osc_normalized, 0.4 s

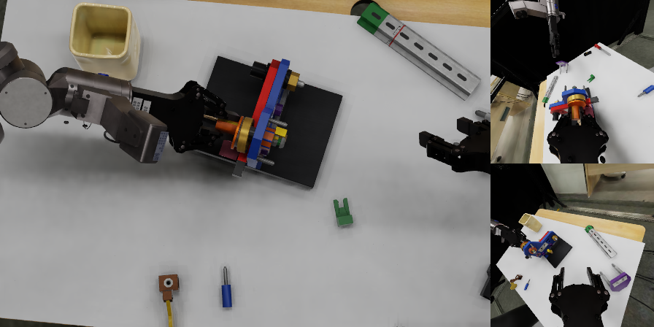R 402 -233 172, 45 55 -70, 46 -82 -34, 55. L 395 42 130, 1 -90 -44, -87 21 -44, 18. Camera 149 -7 1087, 20 2 -98, 10 -99 0

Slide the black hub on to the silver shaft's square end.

[0.000, 0.000, 0.000, 0.000, 0.000, 0.000, -0.59, -0.006, -0.039, -0.002, 0.000, 0.000, 0.000, 1.00]
